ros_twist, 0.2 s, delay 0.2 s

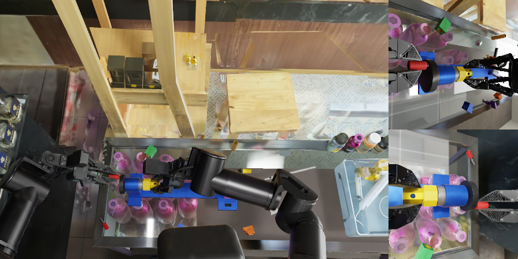R 359 134 91, -1 50 -86, 100 1 -1, 28. L 380 291 104, 1 -70 -71, -100 -1 0, 17. Camera 52 12 1342, 39 -1 -92, 2 -100 2

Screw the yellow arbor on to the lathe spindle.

right_twist: {linear: {x: 0.000, y: 0.000, z: 0.000}, angular: {x: 0.00, y: 0.00, z: 0.00}}
right_gripper: {position: 0.000}
left_twist: {linear: {x: -0.010, y: -0.002, z: 0.011}, angular: {x: 0.00, y: 0.00, z: 0.00}}
left_gripper: {position: 0.000}
